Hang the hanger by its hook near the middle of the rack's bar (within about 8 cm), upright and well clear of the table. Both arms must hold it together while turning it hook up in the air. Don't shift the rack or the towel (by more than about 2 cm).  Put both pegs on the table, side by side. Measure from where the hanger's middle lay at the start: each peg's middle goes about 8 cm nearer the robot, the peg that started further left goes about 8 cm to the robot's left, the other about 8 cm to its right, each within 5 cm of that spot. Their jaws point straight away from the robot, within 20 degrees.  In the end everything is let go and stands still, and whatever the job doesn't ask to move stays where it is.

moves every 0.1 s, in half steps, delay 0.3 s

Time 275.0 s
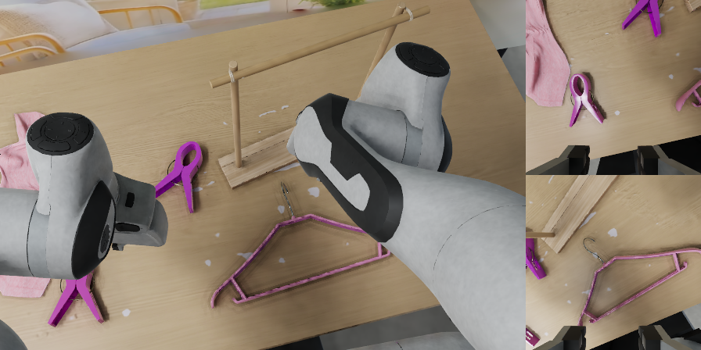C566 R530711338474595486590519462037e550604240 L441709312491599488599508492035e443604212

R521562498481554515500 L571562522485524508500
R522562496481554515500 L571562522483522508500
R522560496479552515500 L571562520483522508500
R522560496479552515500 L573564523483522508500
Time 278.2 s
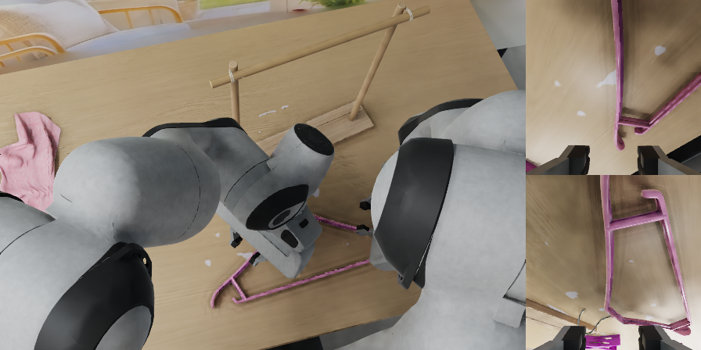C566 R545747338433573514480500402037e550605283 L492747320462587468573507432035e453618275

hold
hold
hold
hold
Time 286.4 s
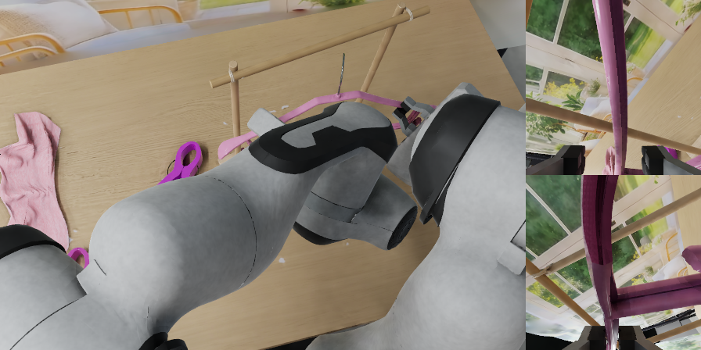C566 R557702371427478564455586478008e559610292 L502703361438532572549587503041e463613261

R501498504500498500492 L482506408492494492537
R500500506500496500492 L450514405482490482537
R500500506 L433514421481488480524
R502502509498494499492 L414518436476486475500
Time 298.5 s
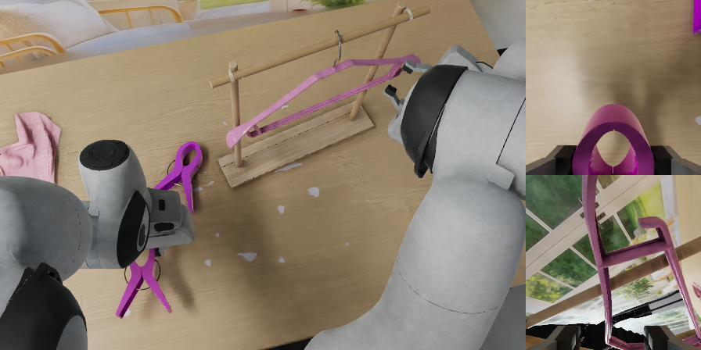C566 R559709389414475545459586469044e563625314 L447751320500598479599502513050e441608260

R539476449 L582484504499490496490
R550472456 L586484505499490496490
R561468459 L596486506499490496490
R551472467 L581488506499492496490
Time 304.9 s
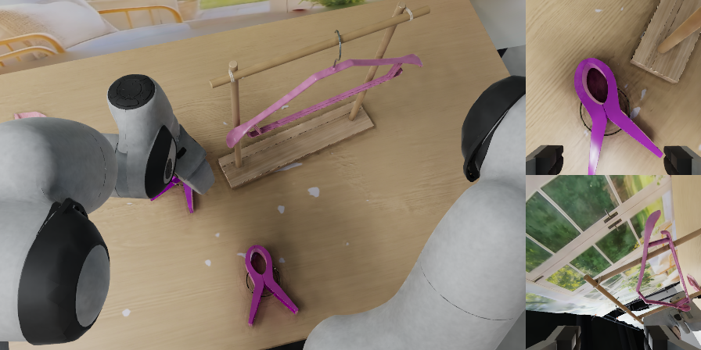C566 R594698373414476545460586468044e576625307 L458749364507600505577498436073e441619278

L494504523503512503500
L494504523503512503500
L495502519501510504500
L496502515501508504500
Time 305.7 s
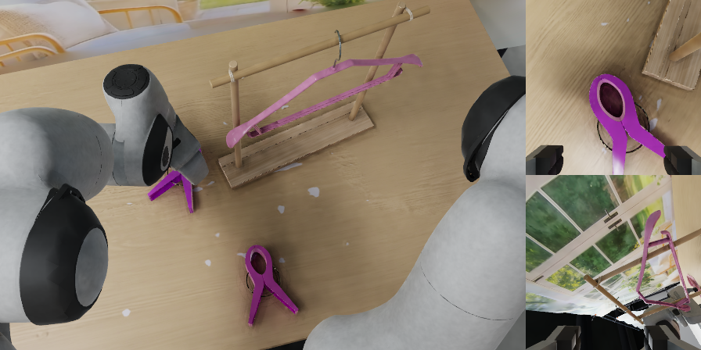C566 R594698373414476545460586468044e576625307 L456750370508599507572499431073e439621282

hold
hold
hold
hold
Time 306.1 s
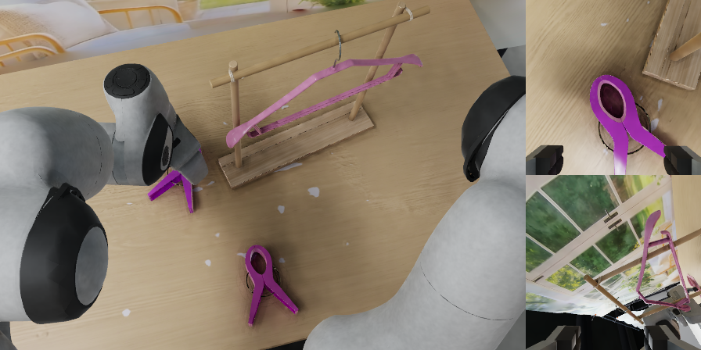C566 R594698373414476545460586468044e576625307 L456750370507599507571500430073e439621282

hold
hold
hold
hold
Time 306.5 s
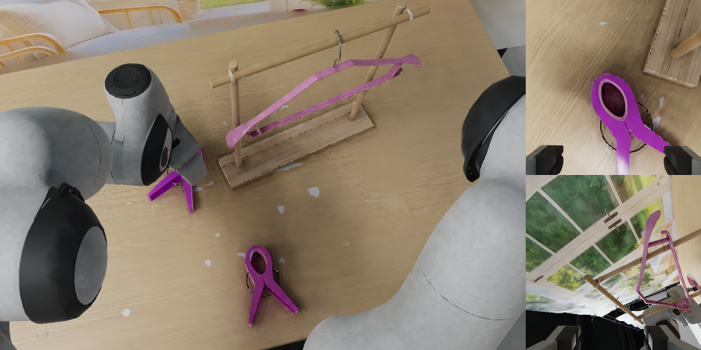C566 R594698373414476545460586468044e576625307 L456750370506600507570501429073e439621282

hold
L512514510498498499505
L523530521500498500505
L531544530500500500505
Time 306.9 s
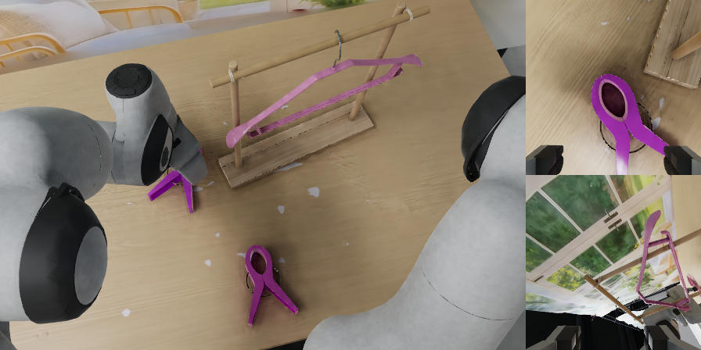C566 R594698373414476545460586468044e576625307 L456750370506600507571501429073e439622282

L538554536
L536556535
L531556531
L521550529
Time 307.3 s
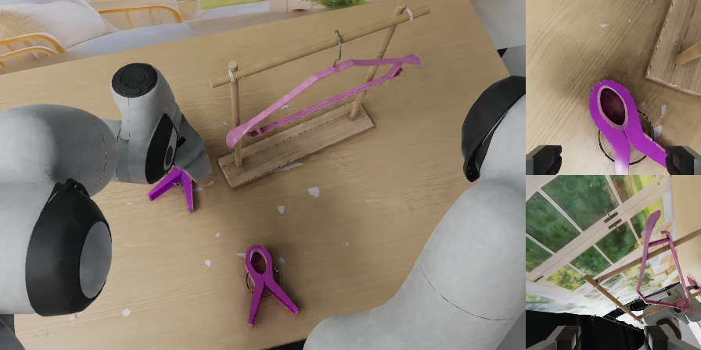C566 R594698373414476545460586468044e576625307 L459753372506600506571500430075e440625285

L516546525
L512544522
L512542522
L510530517
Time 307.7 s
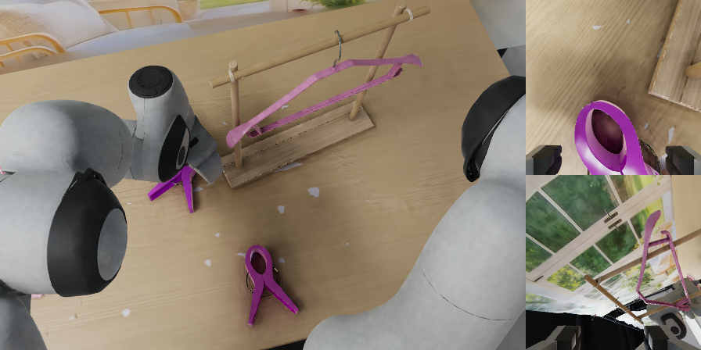C566 R594698373414476545460586468044e576625307 L463761375507600505571499430075e441630291

L506520514
L501510511
L499504510
L498502508503500503460
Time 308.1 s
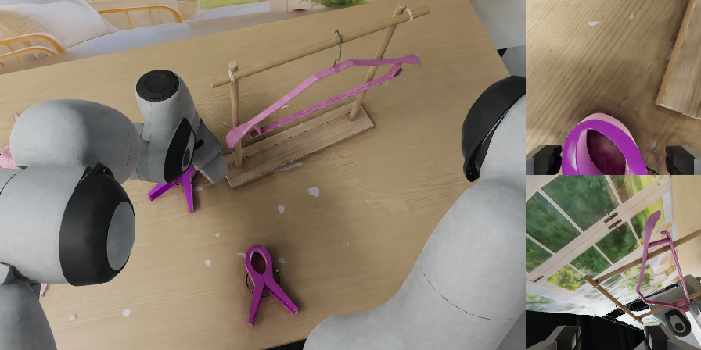C566 R594698373414476545460586468044e576625307 L465766377507600505571498430075e442634293

L498502508503500503460
L498502506503500503460
L501504502501500502460
L499504502502500501460
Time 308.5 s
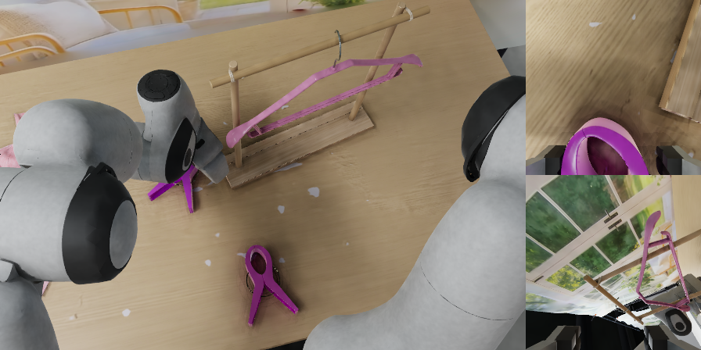C566 R594698373414476545460586468044e576625307 L464766378507600506571499430057e442635294

L499504502500500500460
L495488496
L490472491
L480452482
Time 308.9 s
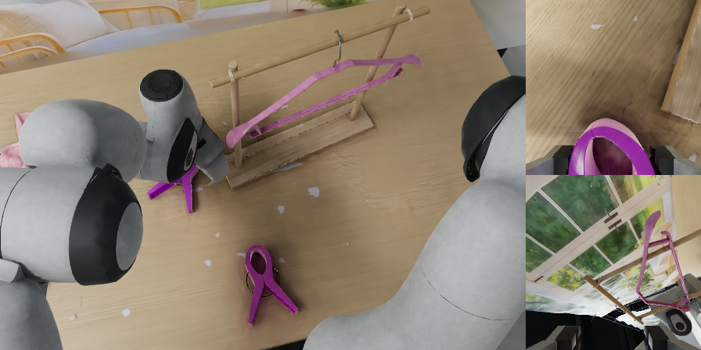C566 R594698373414476545460586468044e576625307 L465766378506600506571500430052e444635294

L471432471
L460414451
L450404434
L460422437
L474442445494504498490
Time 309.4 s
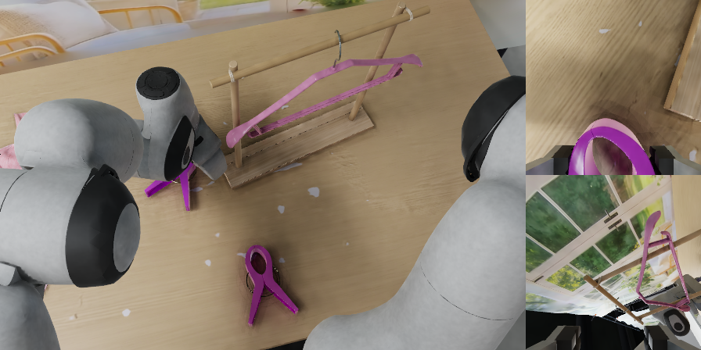C566 R594698373414476545460586468044e576625307 L462761378505600508572502431052e443632291

L490464456494504498490
L498478462492506498490
L500484469493506496490
L502484471495506496490
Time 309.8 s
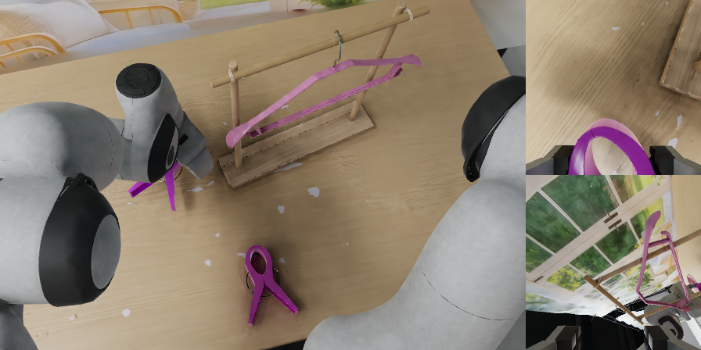C566 R594698373414476545460586468044e576625307 L457754375505599510573503432052e441626286

L500482477495504496490
L499484483
L498488491
L499496498
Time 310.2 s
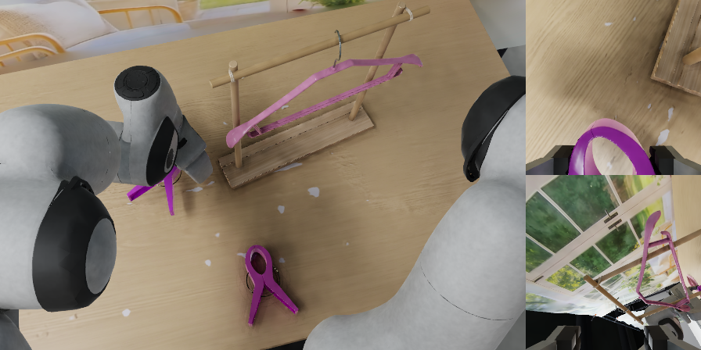C566 R594698373414476545460586468044e576625307 L457753372505600508572502430052e440624284

hold
L501506502
L501506502
L501506504
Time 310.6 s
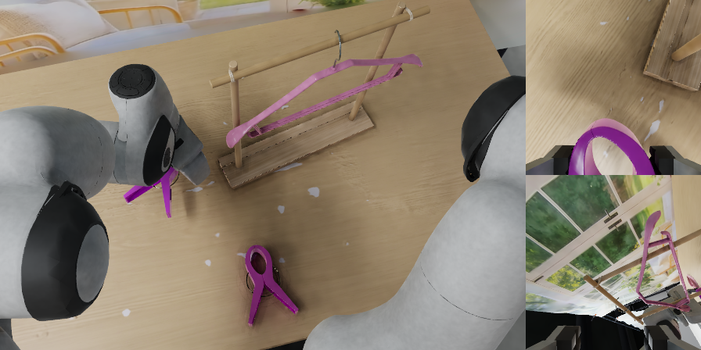C566 R594698373414476545460586468044e576625307 L457751370506600507571500430052e439622283

L501504504
L501504504
L501504504
L501504504
L501504504
L501504504
L500502506
L500502506
L500500506
L501500504
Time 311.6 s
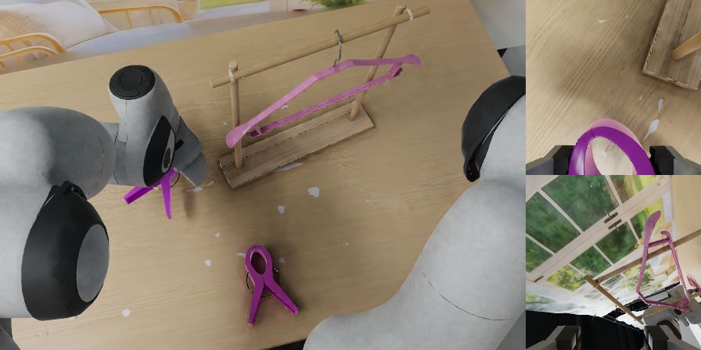C566 R594698373414476545460586468044e576625307 L457751370506600506571500430052e439622283

hold
hold
hold
hold
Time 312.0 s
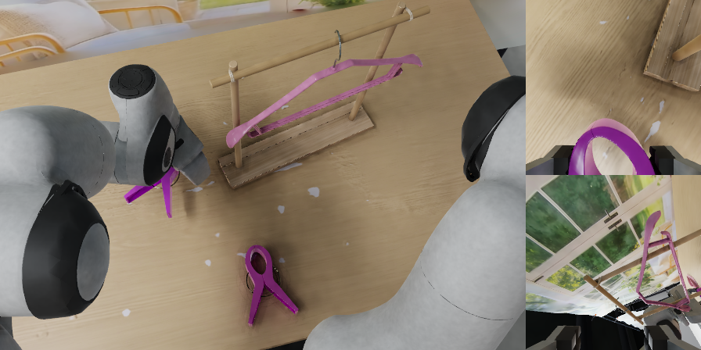C566 R594698373414476545460586468044e576625307 L457751370506600506571500430052e439622283

L506498471500494500490
L512494441500490500490
L518490414500486500490
L516484421502488501490
L519476412501486502490
L519470403503484503490
L522470392503482503490
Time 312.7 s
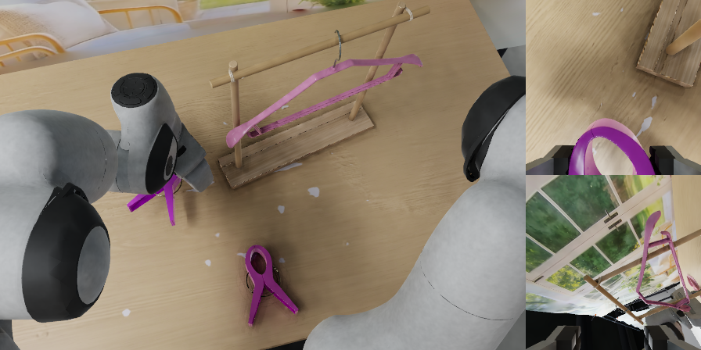C566 R594698373414476545460586468044e576625307 L458753366507600506573499432052e440621282

L514472413504486501490
L524474413504484501490
L534474416504482501490
L548476410504478501490
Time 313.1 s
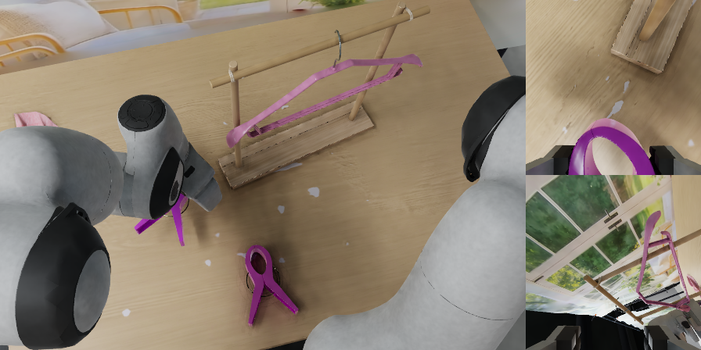C566 R594698373414476545460586468044e576625307 L462752355506600506577499436052e442617276

L566478419502478501490
L578478430502478501490
L584480445503476503490
L557484460503482503490
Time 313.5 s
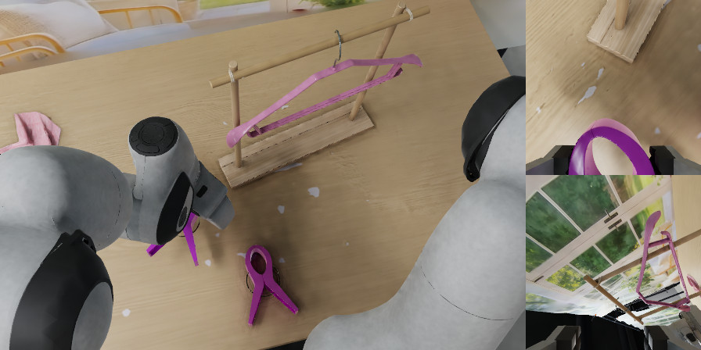C566 R594698373414476545460586468044e576625307 L469750344506600506582499443052e445613270

L556486472503484503490
L557490481503484503490
L570490487503482503490
L555490490503486503490
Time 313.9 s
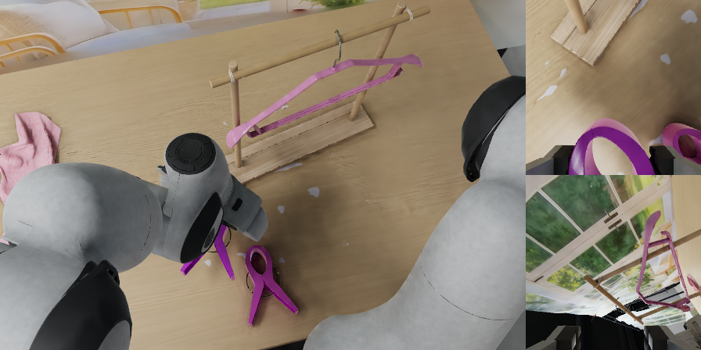C566 R594698373414476545460586468044e576625307 L482748338506600506587498451052e450612266

L562494493503486505490
L566498496501484504490
L578502497500482506490
L559504498498488506490
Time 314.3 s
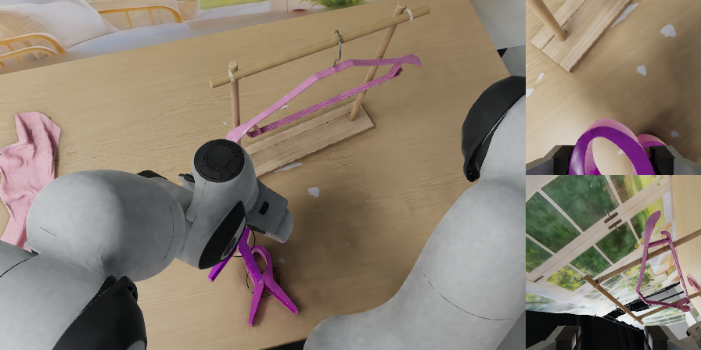C566 R594698373414476545460586468044e576625307 L491747336506600508590498456052e453612265

L565504499498486506490
L566504500500484506490
L577504501500482506490
L558504500500488506490
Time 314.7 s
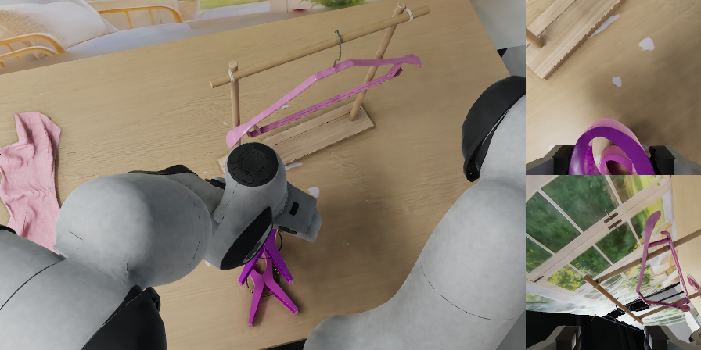C566 R594698373414476545460586468044e576625307 L503747335506599508593498462052e457613265

L565504499500486506490
L566504502500484506490
L579502501500482508490
L560502502500488508490
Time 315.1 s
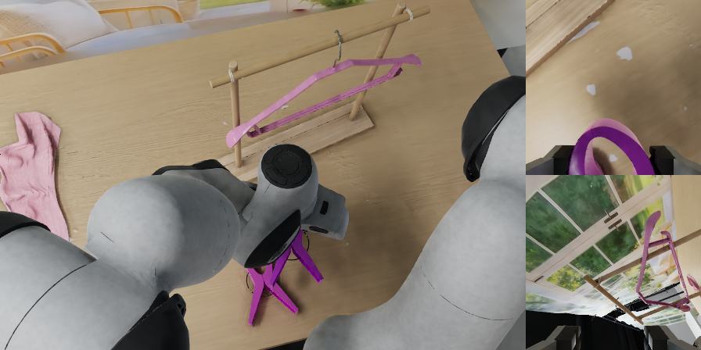C566 R594698373414476545460586468044e576625307 L515747334505599509595497469052e462616266

L564508501500486506490
L567514504502484507490
L571516505502484507490
L563542505502486509490
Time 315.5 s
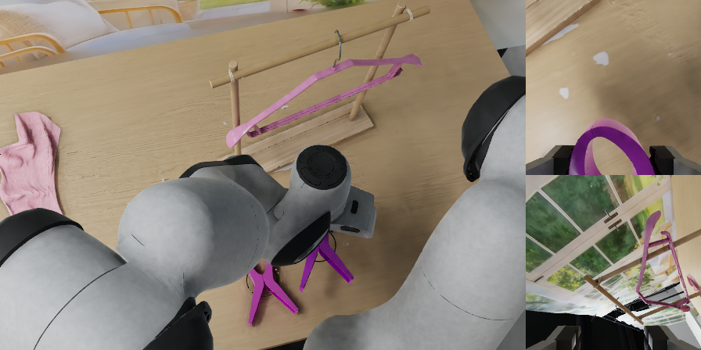C566 R594698373414476545460586468044e576625307 L525747334505600508597497475052e467618267

L548568505502490509490
L527566508502492507490
L512574510502494507490
L503574513505496505490
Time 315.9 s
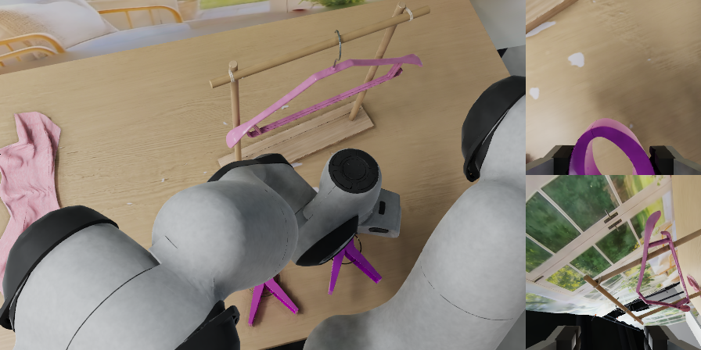C566 R594698373414476545460586468044e576625307 L536749333504600508598497481052e472622269

L501564513505498504490
L501554511506498502490
L504534509508498502490
L504516509508498502490
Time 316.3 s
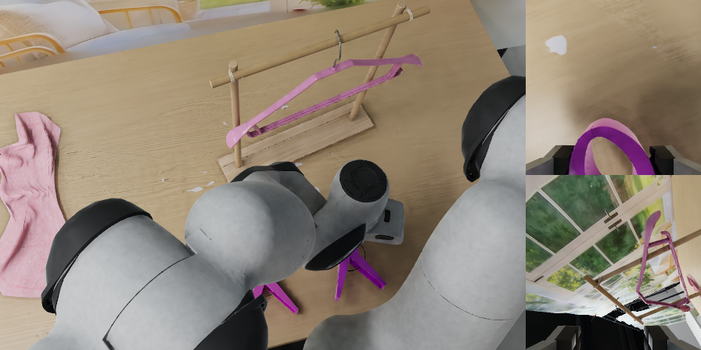C566 R594698373414476545460586468044e576625307 L538762333502600506599499484052e478629273

L504502509508500502490
L502500507506500502490
L500500506506500502526
L498500506505500504526
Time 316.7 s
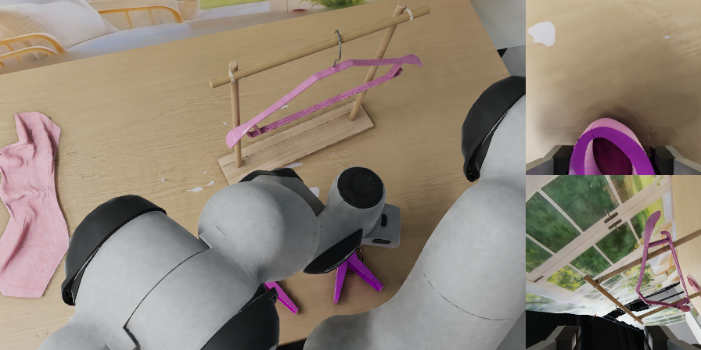C566 R594698373414476545460586468044e576625307 L538766333502600506599499484052e480632275

L499500504506498502525
L499500502504498501506
hold
hold
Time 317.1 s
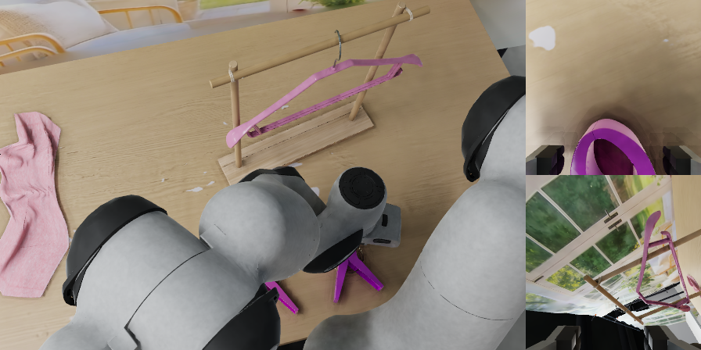C566 R594698373414476545460586468044e576625307 L538766334501600508599500484075e480632275

hold
L498466499
L498432499
L491394495
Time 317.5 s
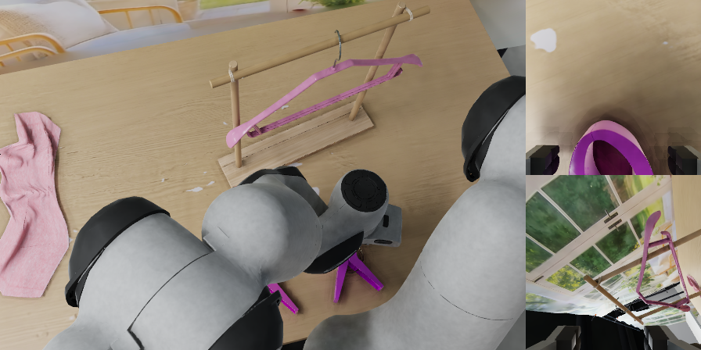C566 R594698373414476545460586468044e576625307 L539766334501600509599500484079e481632275

L478368490
L449352475
L421348463495502503500
L401350453493502502500
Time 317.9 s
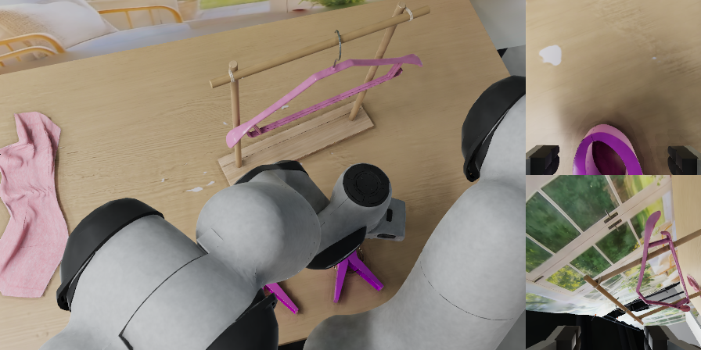C566 R594698373414476545460586468044e576625307 L540757336502599511599500485079e477627271

L417390456493504502500
L414392451491504502500
L440430454491504502500
L458456459489504501500
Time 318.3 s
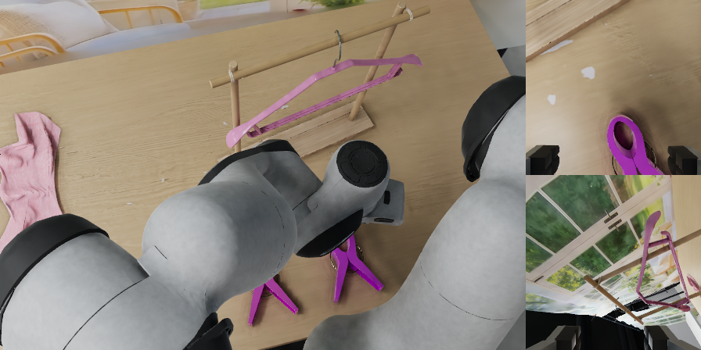C566 R594698373414476545460586468044e576625307 L531737336501599513599501486079e468617263

L475478464490504499500
L483490470490506499500
L487496473490506499500
L488494478492504500500
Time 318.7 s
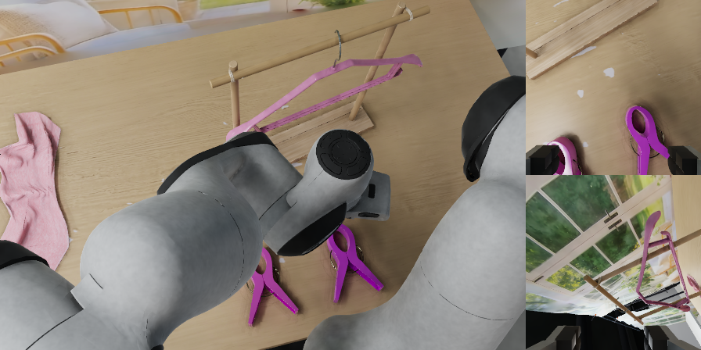C566 R594698373414476545460586468044e576625307 L526729333501599513599501487079e461611257

L488492482494504500500
L491490487
L496492493
L499496498
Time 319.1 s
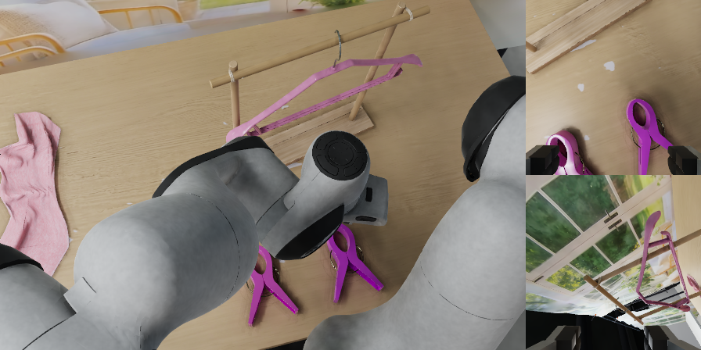C566 R594698373414476545460586468044e576625307 L525729331501599510599501485079e460610256

hold
hold
L501504502
L501504502
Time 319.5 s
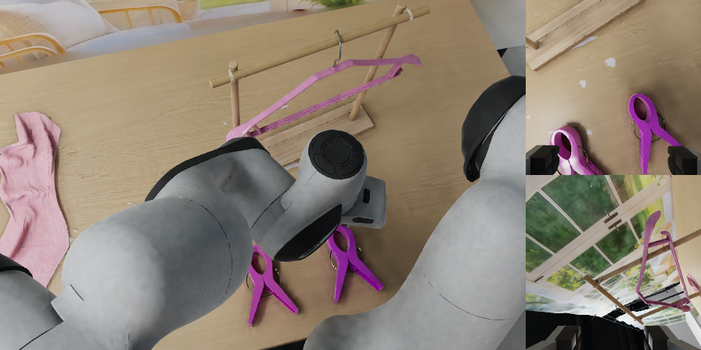C566 R594698373414476545460586468044e576625307 L524728330501600509599501484079e459609255

L501504502
L501504502
L501504502
L501504502
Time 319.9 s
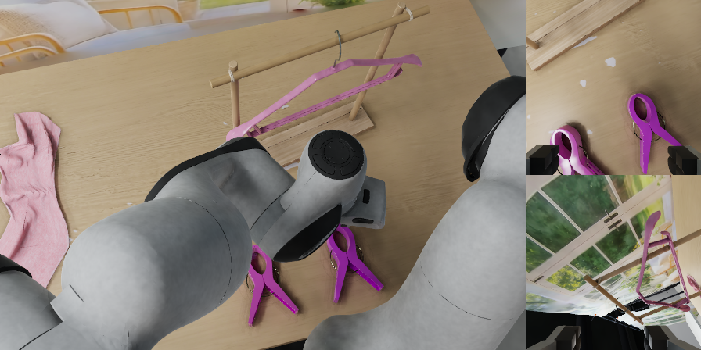C566 R594698373414476545460586468044e576625307 L524728330501600509599501484079e459609255

L501504502
L501502502
L501502502
hold
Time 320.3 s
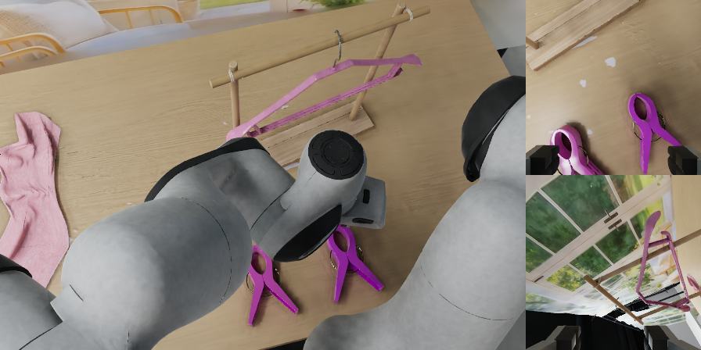C566 R594698373414476545460586468044e576625307 L524728330501600509599501484079e459609255

L503500503
L503500503
L503500503
L503500503
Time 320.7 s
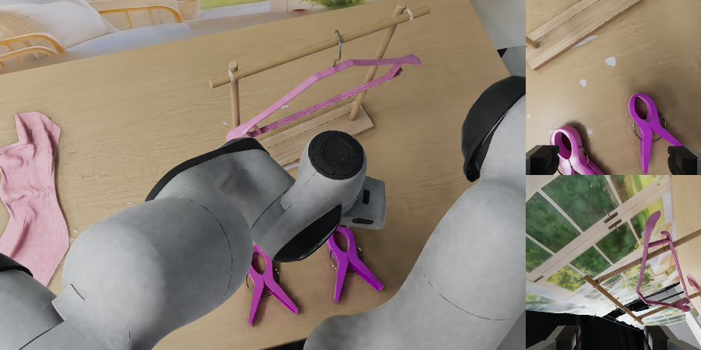C566 R594698373414476545460586468044e576625307 L524728329501600509599501484079e459609255

L503500503
L503500503
done
